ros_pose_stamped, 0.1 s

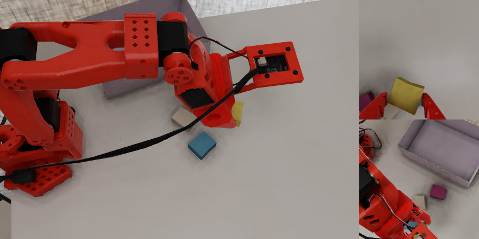R 237 6 92, 40 -1 -92, 0 -100 1, 32. Camera 164 -219 526, 3 45 -89, 100 -7 -1
pose: {position: {x: 0.2370, y: 0.0056, z: 0.0919}, orientation: {x: 0.979, y: 0.003, z: 0.204, w: 0.007}}
gripper: {position: 0.0318}

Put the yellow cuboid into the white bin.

pose: {position: {x: 0.2245, y: 0.0195, z: 0.0935}, orientation: {x: 0.979, y: 0.035, z: 0.199, w: 0.005}}
gripper: {position: 0.0000}
